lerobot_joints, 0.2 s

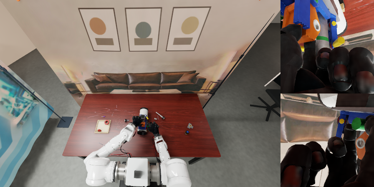R joints -107 -82 78 -95 -94 -5 -37, 431 -71 142, 45 62 -65, -85 7 -52, 11, tips -46 -142 167, -20 -159 155, -30 -151 102, -14 -149 95, -2 -130 70. L joints 76 -59 -45 -117 68 25 -29, 438 -9 195, 11 -55 -83, 99 -2 14, 12, tips -15 142 197, -6 155 185, -1 133 118, 2 131 100, 14 126 83. Camera -71 -30 1282, 63 4 -77, 4 -100 -2
{"right_j1.pos": -106.6, "right_j2.pos": -82.3, "right_j3.pos": 77.9, "right_j4.pos": -94.6, "right_j5.pos": -94.1, "right_j6.pos": -5.0, "right_j7.pos": -37.1, "right_grip.pos": 12, "right_thumb_x.pos": -46.4, "right_thumb_y.pos": -142.3, "right_thumb_z.pos": 166.7, "right_index_x.pos": -20.5, "right_index_y.pos": -158.6, "right_index_z.pos": 155.0, "right_middle_x.pos": -30.2, "right_middle_y.pos": -150.7, "right_middle_z.pos": 101.8, "right_ring_x.pos": -13.8, "right_ring_y.pos": -149.1, "right_ring_z.pos": 95.1, "right_little_x.pos": -2.5, "right_little_y.pos": -130.1, "right_little_z.pos": 69.8, "left_j1.pos": 76.1, "left_j2.pos": -59.1, "left_j3.pos": -44.8, "left_j4.pos": -117.5, "left_j5.pos": 68.0, "left_j6.pos": 24.8, "left_j7.pos": -29.1, "left_grip.pos": 13, "left_thumb_x.pos": -15.4, "left_thumb_y.pos": 142.4, "left_thumb_z.pos": 197.4, "left_index_x.pos": -5.8, "left_index_y.pos": 155.2, "left_index_z.pos": 184.6, "left_middle_x.pos": -0.9, "left_middle_y.pos": 133.1, "left_middle_z.pos": 117.8, "left_ring_x.pos": 2.3, "left_ring_y.pos": 131.3, "left_ring_z.pos": 99.7, "left_little_x.pos": 14.2, "left_little_y.pos": 125.9, "left_little_z.pos": 83.2}

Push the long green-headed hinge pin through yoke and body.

{"right_j1.pos": -106.2, "right_j2.pos": -82.8, "right_j3.pos": 76.8, "right_j4.pos": -94.3, "right_j5.pos": -94.8, "right_j6.pos": -4.8, "right_j7.pos": -36.8, "right_grip.pos": 4, "right_thumb_x.pos": -46.6, "right_thumb_y.pos": -142.5, "right_thumb_z.pos": 166.6, "right_index_x.pos": -20.3, "right_index_y.pos": -158.3, "right_index_z.pos": 154.8, "right_middle_x.pos": -30.2, "right_middle_y.pos": -150.7, "right_middle_z.pos": 101.8, "right_ring_x.pos": -13.8, "right_ring_y.pos": -149.1, "right_ring_z.pos": 95.1, "right_little_x.pos": -2.6, "right_little_y.pos": -130.1, "right_little_z.pos": 69.5, "left_j1.pos": 76.1, "left_j2.pos": -59.2, "left_j3.pos": -44.8, "left_j4.pos": -117.5, "left_j5.pos": 68.0, "left_j6.pos": 24.8, "left_j7.pos": -29.1, "left_grip.pos": 8, "left_thumb_x.pos": -16.1, "left_thumb_y.pos": 142.4, "left_thumb_z.pos": 197.5, "left_index_x.pos": -6.1, "left_index_y.pos": 155.7, "left_index_z.pos": 185.0, "left_middle_x.pos": -0.9, "left_middle_y.pos": 133.1, "left_middle_z.pos": 117.8, "left_ring_x.pos": 2.2, "left_ring_y.pos": 131.4, "left_ring_z.pos": 99.6, "left_little_x.pos": 14.3, "left_little_y.pos": 125.8, "left_little_z.pos": 83.4}
